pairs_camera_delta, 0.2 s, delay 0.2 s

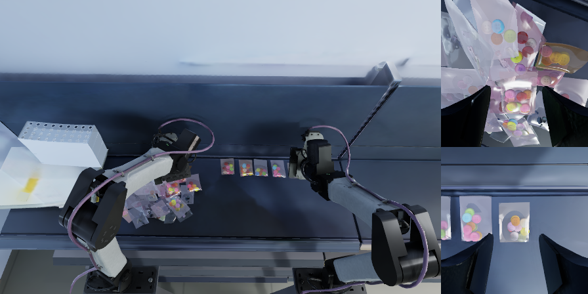R 282 71 947, 0 -25 97, 100 1 0, 57. L -176 103 928, -32 12 94, 92 -19 34, 65. Camera 898, 2 -53 -85

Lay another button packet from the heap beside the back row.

R: position x=-2 y=-10 z=-18 rotation rx=+0.1 ry=-0.3 rz=-0.4 grip=-1 | L: position x=+1 y=+3 z=+4 rotation rx=-0.2 ry=+1.1 rz=-0.1 grip=-1
